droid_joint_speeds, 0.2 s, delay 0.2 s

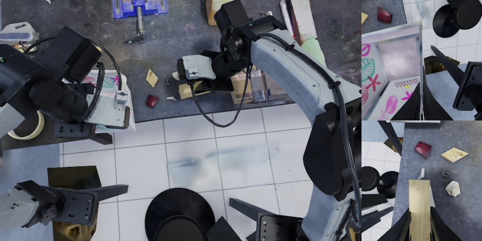R joints 29 126 97 -56 -34 -78, 336 -15 62, -21 53 -82, 94 33 -3, 24. L joints -25 79 67 -77 4 58, 200 201 154, -2 -8 -100, -99 -11 3, 3. Camera 107 -1 704, 21 2 -98, 12 -99 0

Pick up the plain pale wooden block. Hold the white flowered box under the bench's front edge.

[0.09, 0.07, 0.12, 0.13, 0.08, 0.31, 1.00, -0.75, -0.17, -0.12, 0.01, -0.08, -0.83, 0.98]
